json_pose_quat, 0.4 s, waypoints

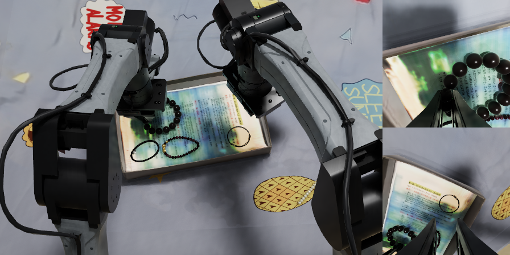R 376 -70 386, 8 -5 -100, -85 -52 -4, 24. L 408 140 290, -3 -1 -100, -7 -100 2, 14. Camera 0 18 1122, 41 3 -91, -3 -100 -5
{"right": {"position": [0.376, -0.070, 0.386], "rotation": [0.004, 0.872, -0.488, 0.049], "gripper": 0.024}, "left": {"position": [0.408, 0.140, 0.290], "rotation": [0.008, 0.999, -0.035, -0.016], "gripper": 0.014}}

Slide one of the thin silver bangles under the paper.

{"right": {"position": [0.381, -0.048, 0.332], "rotation": [0.017, 0.800, -0.600, -0.011]}, "left": {"position": [0.408, 0.141, 0.290], "rotation": [0.006, 0.999, -0.035, -0.016], "gripper": 0.010}}
